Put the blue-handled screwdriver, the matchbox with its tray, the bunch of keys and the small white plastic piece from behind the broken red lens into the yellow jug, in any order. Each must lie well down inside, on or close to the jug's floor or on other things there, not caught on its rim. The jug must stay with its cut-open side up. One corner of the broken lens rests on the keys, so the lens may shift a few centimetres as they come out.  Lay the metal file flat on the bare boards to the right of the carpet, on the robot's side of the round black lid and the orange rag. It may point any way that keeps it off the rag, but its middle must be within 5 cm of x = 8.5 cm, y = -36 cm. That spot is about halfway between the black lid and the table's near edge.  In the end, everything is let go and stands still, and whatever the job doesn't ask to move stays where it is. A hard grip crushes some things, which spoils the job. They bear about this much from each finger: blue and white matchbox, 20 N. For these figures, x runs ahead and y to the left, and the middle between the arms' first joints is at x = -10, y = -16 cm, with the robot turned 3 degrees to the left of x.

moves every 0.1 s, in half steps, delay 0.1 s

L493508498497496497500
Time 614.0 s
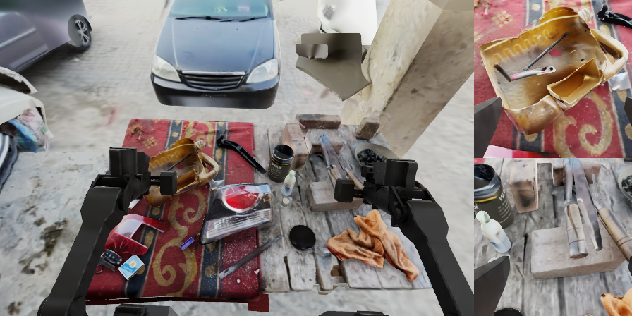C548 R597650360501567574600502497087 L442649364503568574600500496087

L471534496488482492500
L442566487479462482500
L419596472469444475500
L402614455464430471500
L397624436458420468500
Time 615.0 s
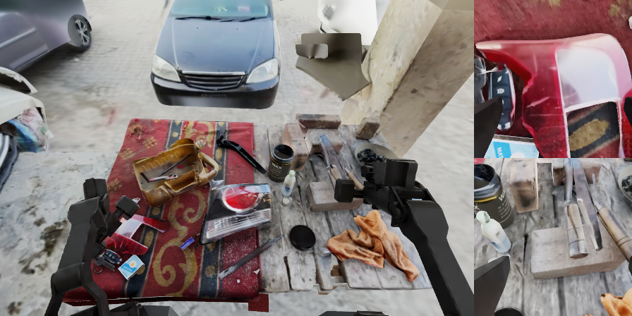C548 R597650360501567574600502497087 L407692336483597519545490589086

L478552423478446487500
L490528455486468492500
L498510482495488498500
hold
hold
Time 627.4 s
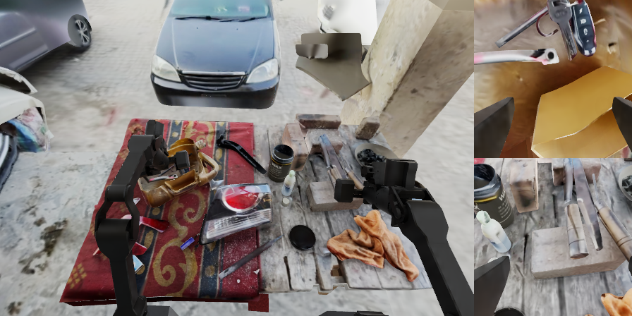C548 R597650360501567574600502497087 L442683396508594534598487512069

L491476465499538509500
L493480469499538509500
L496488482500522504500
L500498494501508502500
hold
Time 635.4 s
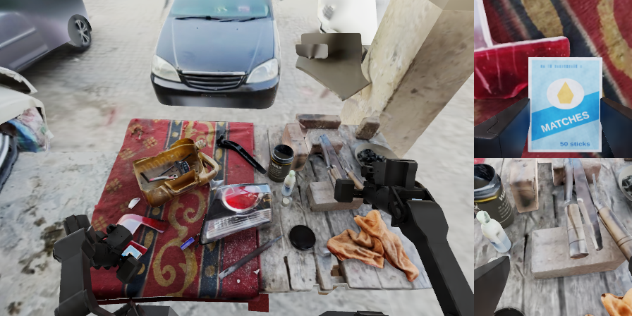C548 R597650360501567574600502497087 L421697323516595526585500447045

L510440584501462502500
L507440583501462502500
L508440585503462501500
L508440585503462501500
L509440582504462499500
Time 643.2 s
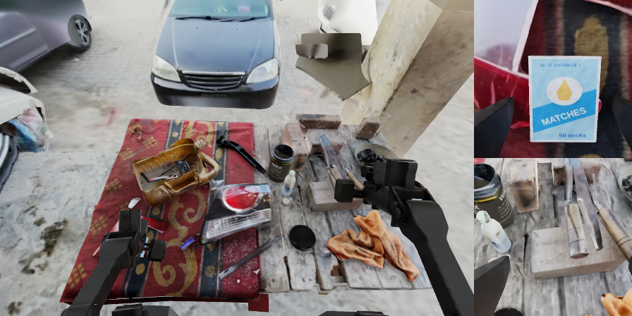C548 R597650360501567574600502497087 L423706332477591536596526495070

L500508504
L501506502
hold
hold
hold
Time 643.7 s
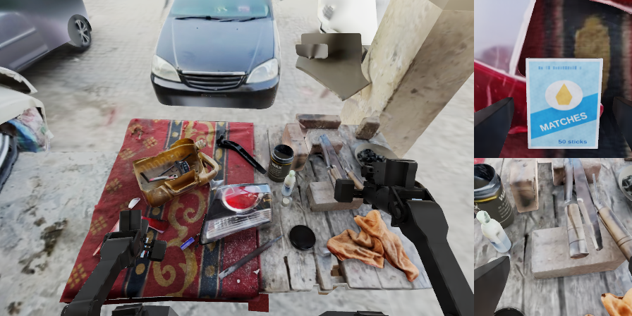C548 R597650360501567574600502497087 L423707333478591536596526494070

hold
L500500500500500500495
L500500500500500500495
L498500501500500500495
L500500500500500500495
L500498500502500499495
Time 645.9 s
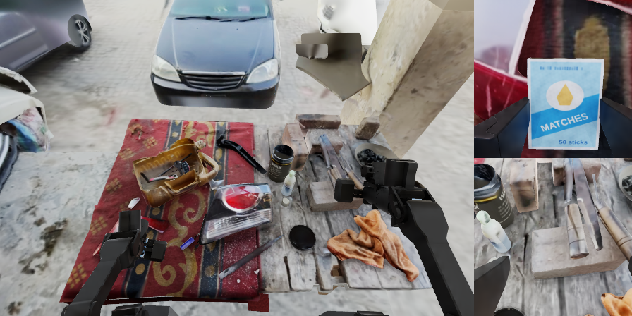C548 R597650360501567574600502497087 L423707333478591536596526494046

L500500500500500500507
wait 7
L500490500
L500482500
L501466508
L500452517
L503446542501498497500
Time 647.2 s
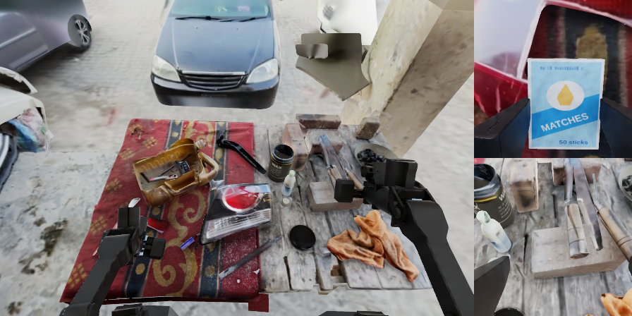C548 R597650360501567574600502497087 L424703334478591536597526494045

L502446563
L503444578501494497500
L503442582501492497500
L502442580500490496500
L503440582502490495500
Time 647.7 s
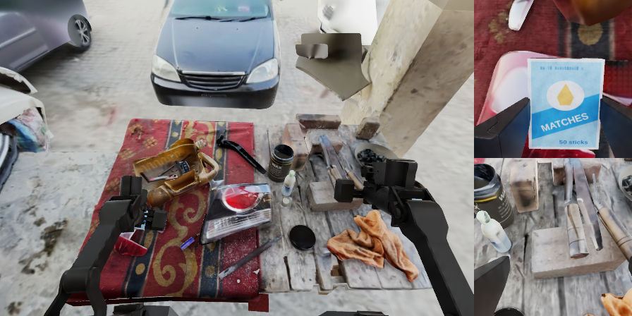C548 R597650360501567574600502497087 L424689351479591536597523499045

L502442580503490497500
L505442581503490497500
L502448574501492497500
L503454567501492497500
L502464551501494497500
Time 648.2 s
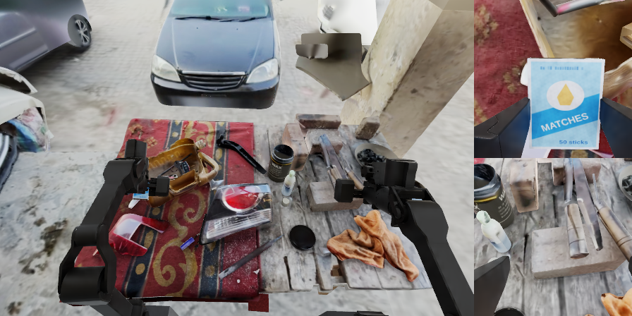C548 R597650360501567574600502497087 L425675372479591536598520507045

L502472540
L499486522
L500496506
hold
hold
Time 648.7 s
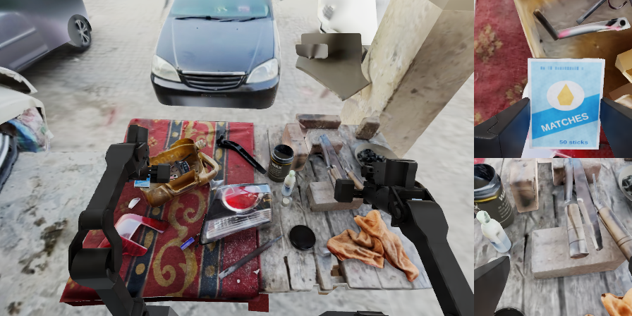C548 R597650360501567574600502497087 L425671378479591536598519510045

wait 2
L500504511
L503514542501500497500
L506532579502500495500
L508554608502502493500
L509572622504504492500
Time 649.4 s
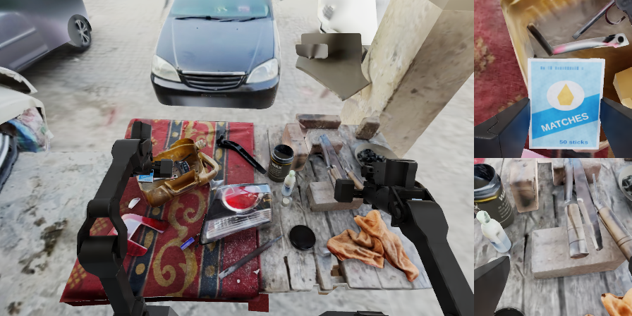C548 R597650360501567574600502497087 L426676389480591536598518509045

L510588626504504492500
L511600615504504492500
L510596596504504492500
L509580571502504495500
L505552543
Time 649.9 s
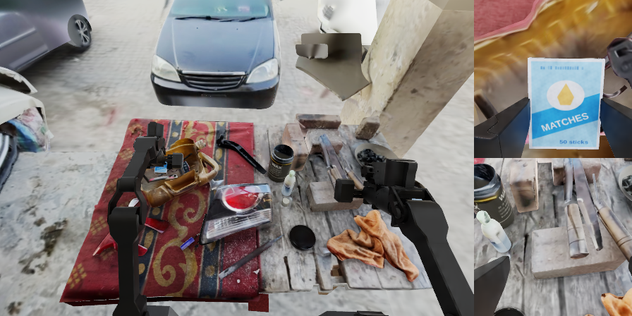C548 R597650360501567574600502497087 L428699416488591539599511507045

L502520518
L500502504
hold
hold
hold
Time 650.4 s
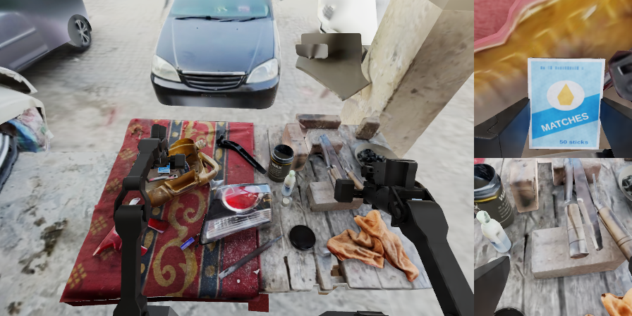C548 R597650360501567574600502497087 L429704419489591539599510506045

hold
hold
L500500500501500497518
L500500500501500497518
L498498501500500500510
hold
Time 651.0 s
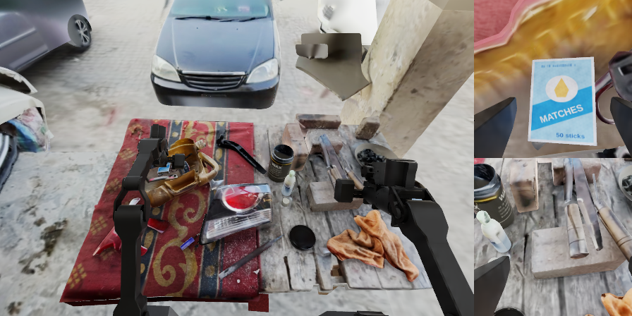C548 R597650360501567574600502497087 L429704419489591540599509506065

hold
hold
hold
L500492496
L503484490
L505468479
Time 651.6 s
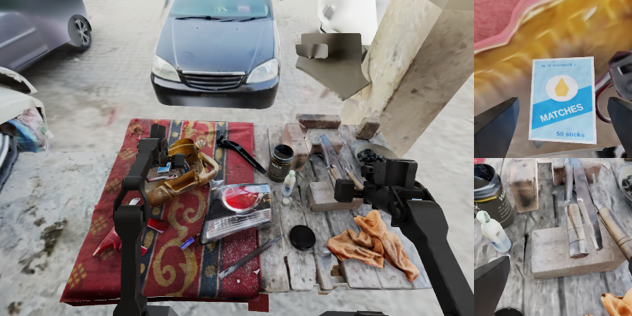C548 R597650360501567574600502497087 L429703419489591539599509506063

L510458469
L517448449
L523442434
L525440423
L526442420
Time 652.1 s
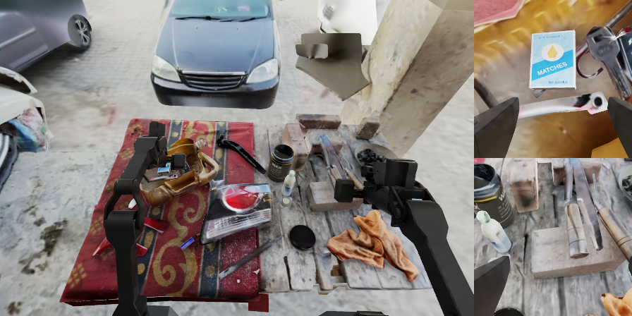C548 R597650360501567574600502497087 L433691407489591540599509506063

L528444415
L528444415
L527448424
L524450432
L518462446
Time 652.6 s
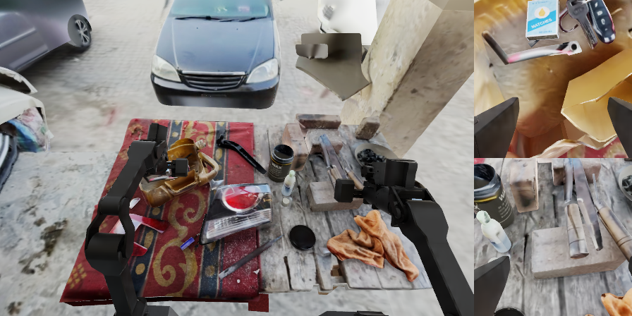C548 R597650360501567574600502497087 L440676388489591540599510506063

L513472459
L507486478
L502496493
hold
hold
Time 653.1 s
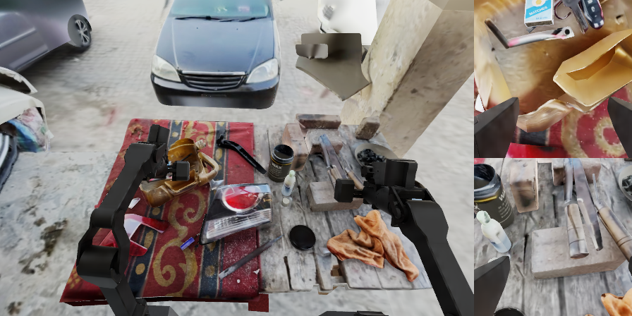C548 R597650360501567574600502497087 L442671381489591540599510506063

hold
L501502497500502500500
L506510487497508499500
L514520474496518500500
L523530459495528498500
L528540449495534498500
L533546439495538498500
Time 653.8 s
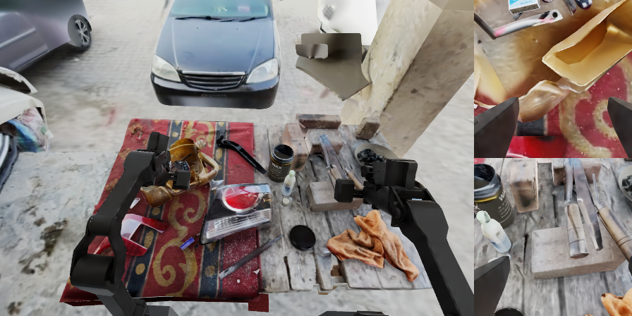C548 R597650360501567574600502497087 L445675375495592538599509492063

L535554427495544498500
L535560421497546497500
L535564415498548494500
L534564413498548494500
L532562414500546496500
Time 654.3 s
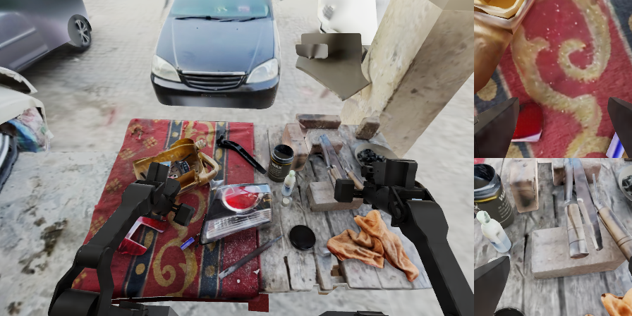C548 R597650360501567574600502497087 L453689355513593534589504455063

L527560417502542495500
L523554425502536495500
L518544438502530495500
L515534454501522497500
L509520473501514497500
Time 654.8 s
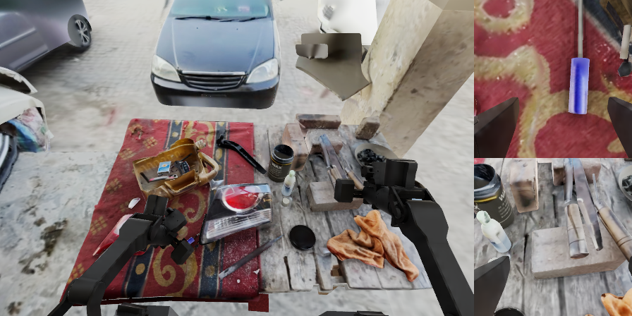C548 R597650360501567574600502497087 L459702337526592528571501430063

L505508490502506499500
hold
hold
hold
hold
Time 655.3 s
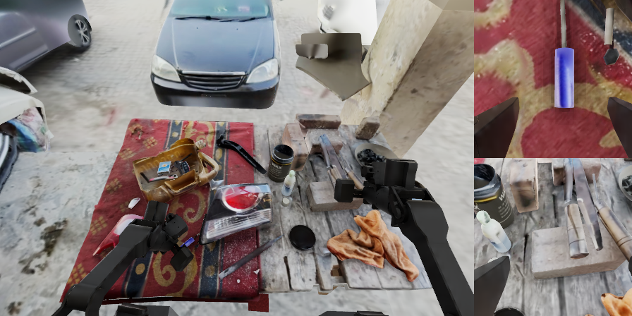C548 R597650360501567574600502497087 L460704334528592528568501427063

L501502502500500500494
L503504501500500500494
L504508500500500500488
L504510500500502500492
L504508500499500498495
L503506503500500500505
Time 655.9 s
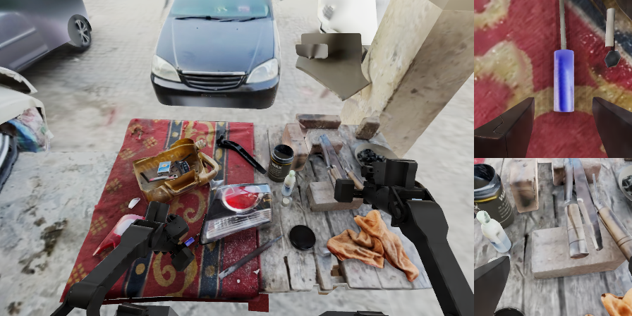C548 R597650360501567574600502497087 L460705335529592528568501427044

L505508502
L505508502
L503508503
L503508501
L503508501
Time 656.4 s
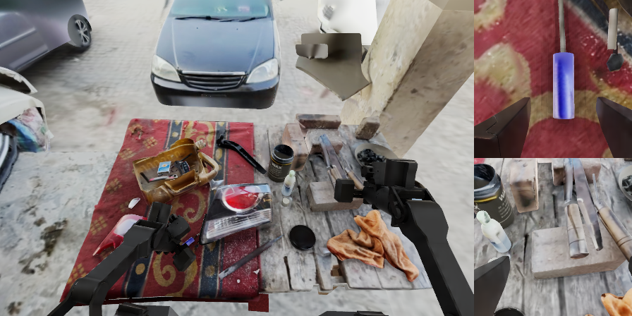C548 R597650360501567574600502497087 L461707335529592528568501426046

L503506501
L503508501
L503508503
L504508500
L503508503
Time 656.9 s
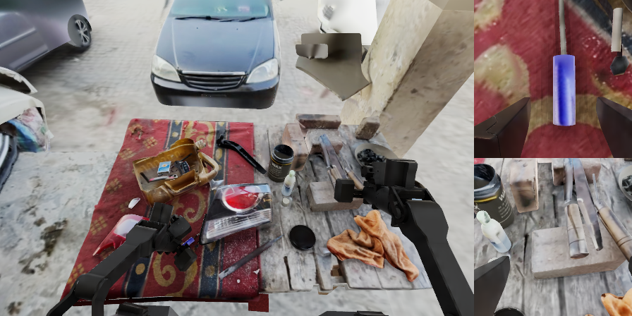C548 R597650360501567574600502497087 L462709336529592528568501426046

L503510501
L503510501
L503506501
hold
hold
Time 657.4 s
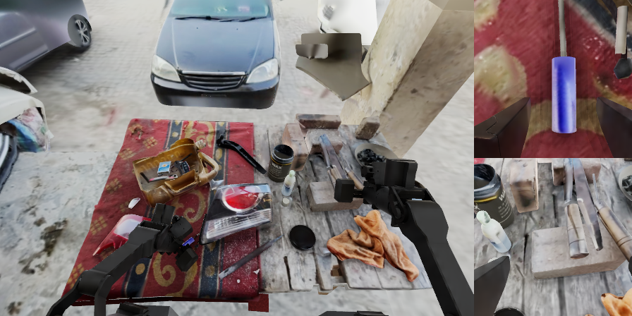C548 R597650360501567574600502497087 L462710336529592528568501426046

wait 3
L500500500499500498494
L500500500499500498494
L500500500500500500488
L500500500500500500488
L500500500500500500488
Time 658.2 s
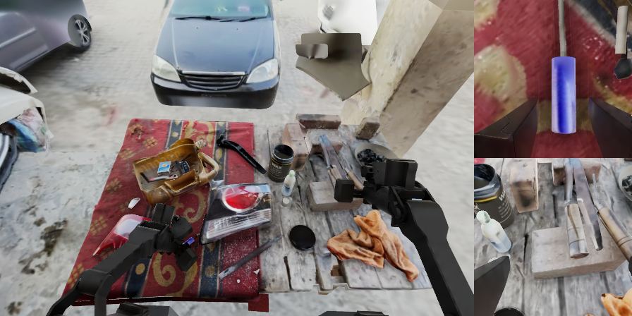C548 R597650360501567574600502497087 L463711336529592528568501426028

L500500500500500500488
L500500500500500500488
L500500500500500500491
L500500500500500500495
L498500501500500500492
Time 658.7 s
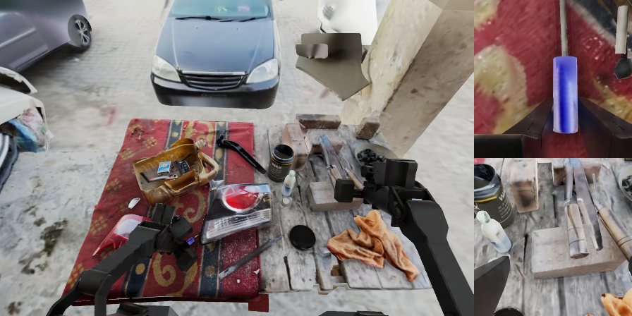C548 R597650360501567574600502497087 L462711336529592528568501427014

L500500500500500500495
L500500500500500500495
L500500500500500500504
hold
hold
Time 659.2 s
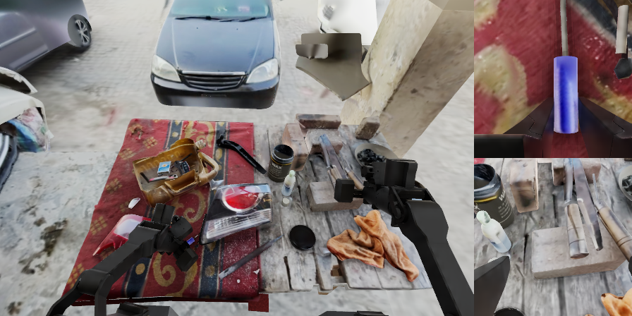C548 R597650360501567574600502497087 L462711336529592528568501427014

hold
L492498503
L485498506
L477496508
L476496509
L472492506
L474488505
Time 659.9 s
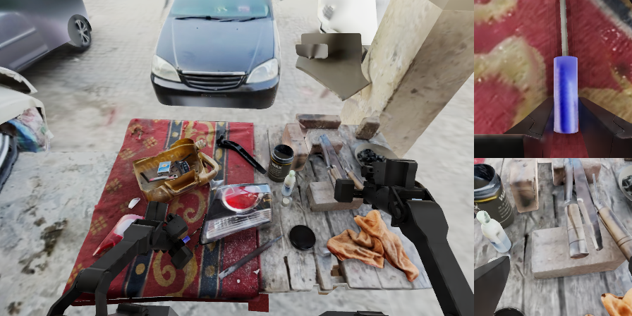C548 R597650360501567574600502497087 L458710338529592528568501427014

L473472502
L475456501498498501500
L479448523495484498500
L488446547492470495500
L492444565491464493500
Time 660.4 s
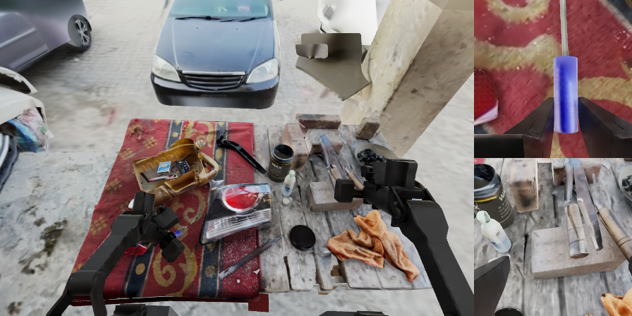C548 R597650360501567574600502497087 L452701341528592527573498431014

L493444567491464493500
L492444569492464495500
L492446569492464495500
L492446569491464493500
L493446569491464493500
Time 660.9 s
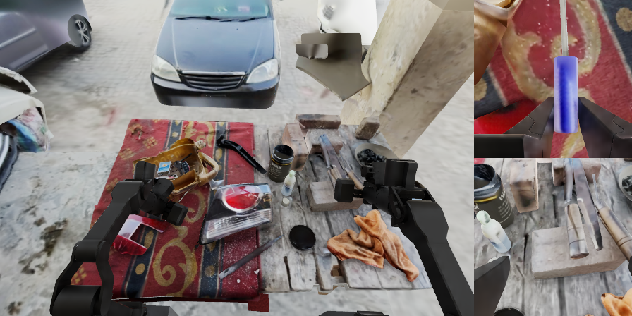C548 R597650360501567574600502497087 L450687358524593529590490458014

L492446569493464492500
L493446569493464492500
L493444569493464492500
L493446567493464492500
L493452562493464492500
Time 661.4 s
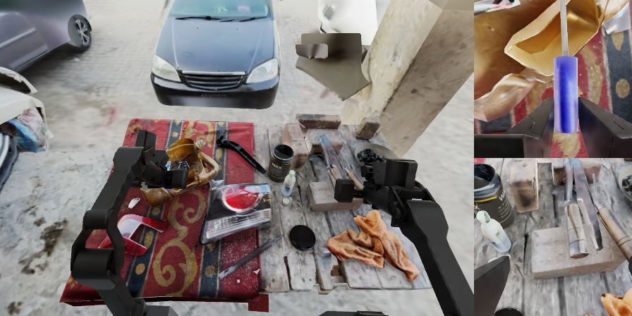C548 R597650360501567574600502497087 L448674376520593530598482489014

L492456558495464493500
L493464545495464493500
L496470536495464491500
L498484518496478495500
L498496507497492499500
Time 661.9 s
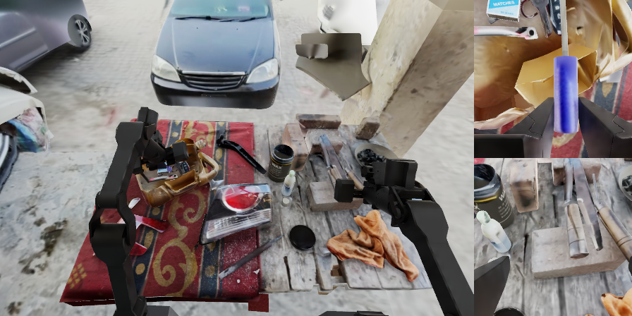C548 R597650360501567574600502497087 L447665388517594531595477520014

hold
hold
hold
hold
L499518515
L497566556
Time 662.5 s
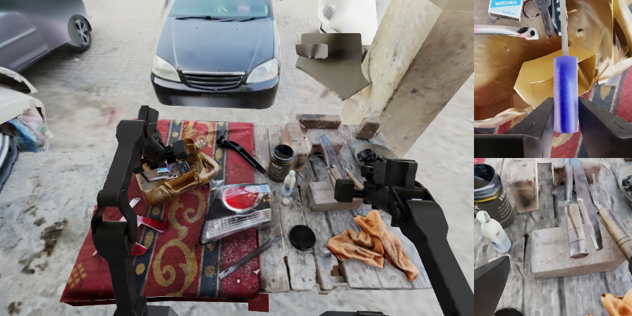C548 R597650360501567574600502497087 L447665389516594531595477521014

L493624596
L492662610
L490656593
L496608559
L500546523
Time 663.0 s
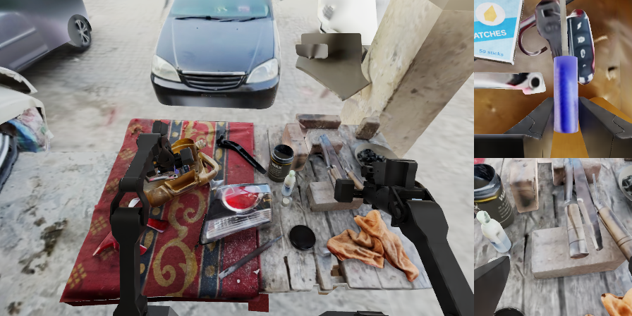C548 R597650360501567574600502497087 L445698409516594530595477522014

L500508504
hold
hold
hold
L503500501502500499534
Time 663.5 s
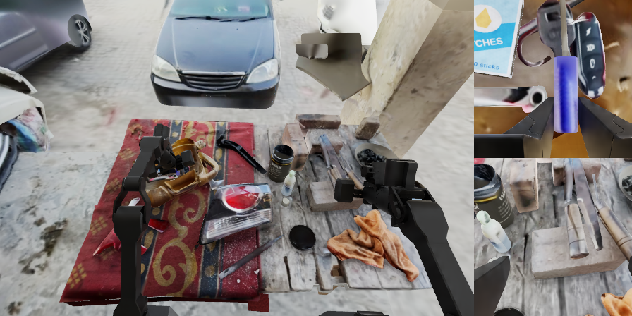C548 R597650360501567574600502497087 L445701410516594530595477522014

L500498500502500499534
L500500500500500500523
hold
hold
hold
